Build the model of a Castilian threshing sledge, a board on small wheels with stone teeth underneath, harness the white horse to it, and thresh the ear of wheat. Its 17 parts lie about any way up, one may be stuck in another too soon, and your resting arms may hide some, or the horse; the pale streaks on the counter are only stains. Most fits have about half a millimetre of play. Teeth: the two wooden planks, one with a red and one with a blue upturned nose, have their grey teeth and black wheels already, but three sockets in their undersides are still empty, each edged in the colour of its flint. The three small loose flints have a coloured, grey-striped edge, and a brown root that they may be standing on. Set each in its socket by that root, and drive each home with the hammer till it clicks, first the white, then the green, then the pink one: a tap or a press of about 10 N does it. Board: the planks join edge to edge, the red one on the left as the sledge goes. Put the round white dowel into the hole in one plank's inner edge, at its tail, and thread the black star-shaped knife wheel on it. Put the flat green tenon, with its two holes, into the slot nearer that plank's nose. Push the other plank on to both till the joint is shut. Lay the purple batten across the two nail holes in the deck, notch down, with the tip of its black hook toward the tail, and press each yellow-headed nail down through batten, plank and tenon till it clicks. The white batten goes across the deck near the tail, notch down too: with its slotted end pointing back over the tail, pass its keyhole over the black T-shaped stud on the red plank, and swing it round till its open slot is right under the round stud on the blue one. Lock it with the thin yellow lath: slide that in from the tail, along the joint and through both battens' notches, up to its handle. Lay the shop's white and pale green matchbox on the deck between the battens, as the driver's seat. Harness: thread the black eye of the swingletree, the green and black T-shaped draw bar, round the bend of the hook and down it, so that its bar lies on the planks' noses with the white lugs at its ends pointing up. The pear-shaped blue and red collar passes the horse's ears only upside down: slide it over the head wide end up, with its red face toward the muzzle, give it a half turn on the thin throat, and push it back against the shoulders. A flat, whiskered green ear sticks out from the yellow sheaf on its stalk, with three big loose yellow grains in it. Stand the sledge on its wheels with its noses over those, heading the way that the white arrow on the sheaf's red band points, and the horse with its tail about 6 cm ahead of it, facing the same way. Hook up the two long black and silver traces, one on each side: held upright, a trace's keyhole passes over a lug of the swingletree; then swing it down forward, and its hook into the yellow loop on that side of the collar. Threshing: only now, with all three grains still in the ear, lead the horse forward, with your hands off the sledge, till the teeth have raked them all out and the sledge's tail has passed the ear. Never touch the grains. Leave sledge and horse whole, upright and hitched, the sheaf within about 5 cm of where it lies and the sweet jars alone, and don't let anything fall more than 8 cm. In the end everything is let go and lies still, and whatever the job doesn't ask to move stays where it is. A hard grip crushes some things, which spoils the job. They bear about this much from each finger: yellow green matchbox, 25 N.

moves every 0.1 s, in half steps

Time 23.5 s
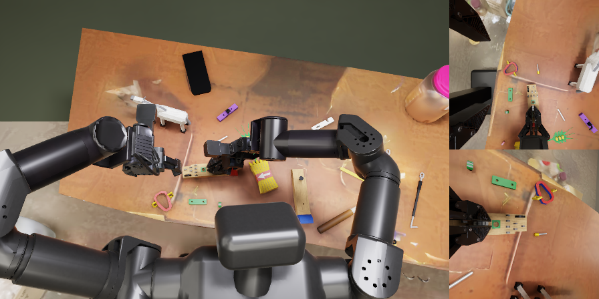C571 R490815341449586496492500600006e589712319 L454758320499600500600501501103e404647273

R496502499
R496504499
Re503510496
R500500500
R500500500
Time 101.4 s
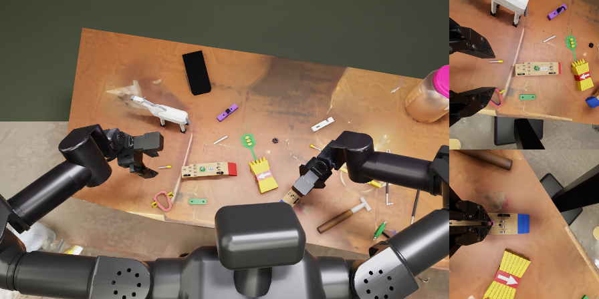C571 R569814322484597484429500571006e633698292 L447786335534594502504500400054e384698265

R500502500
R500504500
hold
R500502500
R500502500
R502502500
R502502502
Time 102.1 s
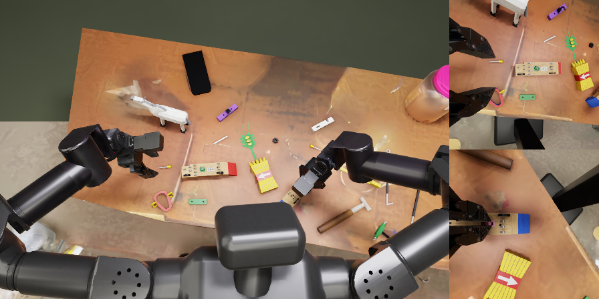C571 R569815322484597484429500571006e632698292 L447786335534594502504500400054e384698265

R504502503
R504502503
hold
hold
R500500500
hold
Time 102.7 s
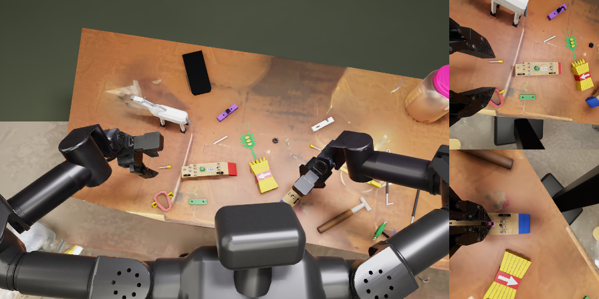C571 R569815322484597484429500570006e632698292 L447786335534594502504500400054e384698265

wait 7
R500500500
R500498498
R498498498
hold
R498500498
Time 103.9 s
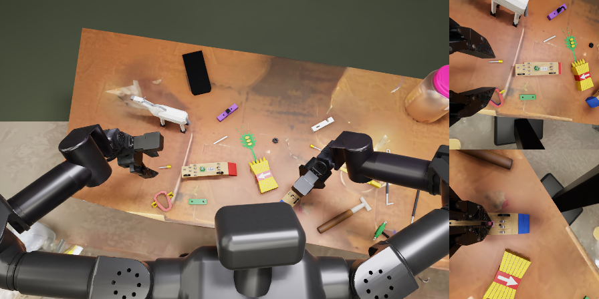C571 R569815322484597484429500571006e632698292 L447786335534594502504500400054e384698265

hold
R500502498
hold
R500502500
R500502500
hold
R502500500
hold
R502500502
R504500503
